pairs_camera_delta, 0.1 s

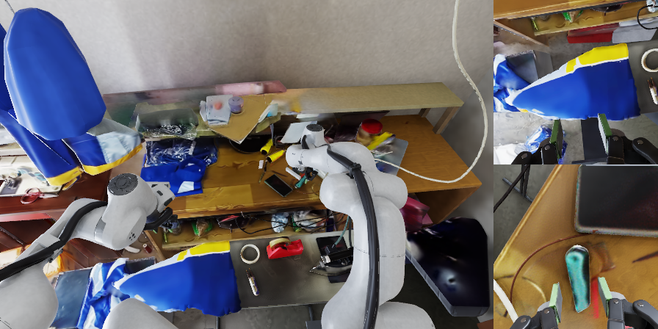R 288 74 1326, 1 67 74, -77 -47 43, 49. L -295 229 903, 1 53 85, 100 -6 3, 48. Camera 1079, -1 -67 -75

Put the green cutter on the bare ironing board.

R: position x=+0 y=+6 z=+8 rotation rx=+0.4 ry=+0.2 rz=-0.2 grip=+1 | L: rotation rx=+0.0 ry=+0.0 rz=+0.0 grip=+1
